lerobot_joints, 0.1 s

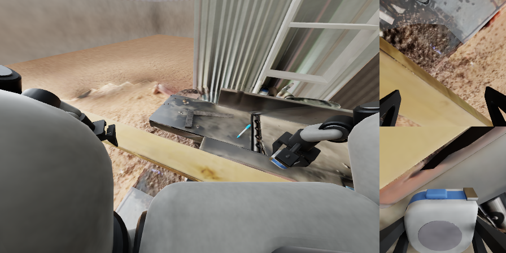R joints -36 124 -51 -149 -14 -13 -53, 276 -296 78, -4 1 -100, 82 57 -2, 60. L joints -71 107 -71 -117 -31 -60 -52, 280 369 144, -1 0 -100, -41 91 0, 89. Torso joints 600. Base. Camera 65 61 476, 69 0 -72, 0 -100 0
{"right_j1.pos": -35.9, "right_j2.pos": 124.4, "right_j3.pos": -50.9, "right_j4.pos": -149.2, "right_j5.pos": -14.1, "right_j6.pos": -12.6, "right_j7.pos": -52.8, "right_grip.pos": 66, "left_j1.pos": -71.2, "left_j2.pos": 106.8, "left_j3.pos": -70.5, "left_j4.pos": -117.1, "left_j5.pos": -31.2, "left_j6.pos": -60.3, "left_j7.pos": -52.0, "left_grip.pos": 99, "t1.pos": 600.0, "forward.pos": 0.0, "left.pos": 0.0, "turn_left.pos": 0.0}

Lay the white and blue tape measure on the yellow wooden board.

{"right_j1.pos": -47.1, "right_j2.pos": 128.0, "right_j3.pos": -67.1, "right_j4.pos": -149.2, "right_j5.pos": -27.4, "right_j6.pos": -22.0, "right_j7.pos": -48.9, "right_grip.pos": 21, "left_j1.pos": -71.2, "left_j2.pos": 106.8, "left_j3.pos": -70.5, "left_j4.pos": -117.1, "left_j5.pos": -31.2, "left_j6.pos": -60.3, "left_j7.pos": -52.0, "left_grip.pos": 99, "t1.pos": 600.0, "forward.pos": 0.0, "left.pos": 0.0, "turn_left.pos": 0.0}
